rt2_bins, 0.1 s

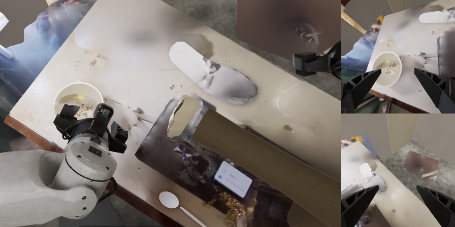R 464 -322 213, 54 14 -83, 23 -97 -1, 89. L 357 141 99, 60 9 -80, -33 -88 -34, 90. Camera 159 -3 861, 27 -3 -96, 0 -100 3

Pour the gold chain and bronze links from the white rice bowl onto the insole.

0 128 128 128 128 128 128 1 131 128 122 128 128 128 118
